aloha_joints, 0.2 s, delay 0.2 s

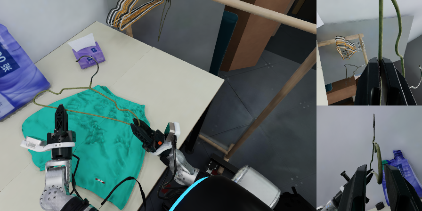R joints -1 -6 15 -3 48 -36 28, 306 -89 193, 73 23 64, 60 -68 -43, 20. L joints -57 1 37 41 -63 47 -20, 466 34 224, 75 -56 34, -32 15 94, 3. Camera 75 42 684, 39 -38 -84, -69 -72 0
[-1.000, 0.018, 0.647, 0.721, -1.095, 0.819, -0.356, 0.04, -0.011, -0.107, 0.269, -0.044, 0.831, -0.631, 0.493, 0.25]

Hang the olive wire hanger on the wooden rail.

[-1.000, 0.018, 0.646, 0.721, -1.096, 0.819, -0.355, 0.00, -0.065, -0.097, 0.251, -0.014, 0.863, -0.616, 0.504, 0.00]
